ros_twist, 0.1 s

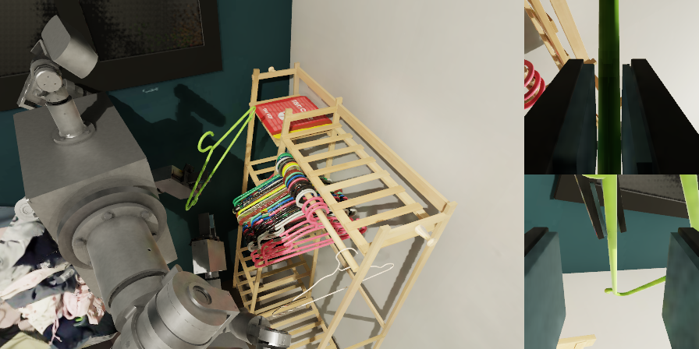R 216 6 248, 34 78 52, -44 -36 83, 30. L 269 105 312, 68 -62 39, -55 -8 83, 7. Camera 20 -580 955, 41 62 -67, 83 -55 0

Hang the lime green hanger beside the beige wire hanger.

right_twist: {linear: {x: 0.082, y: 0.249, z: 0.133}, angular: {x: -0.10, y: -0.08, z: 0.03}}
right_gripper: {position: 0.030}
left_twist: {linear: {x: 0.000, y: 0.000, z: 0.000}, angular: {x: 0.00, y: 0.00, z: 0.00}}
left_gripper: {position: 0.000}
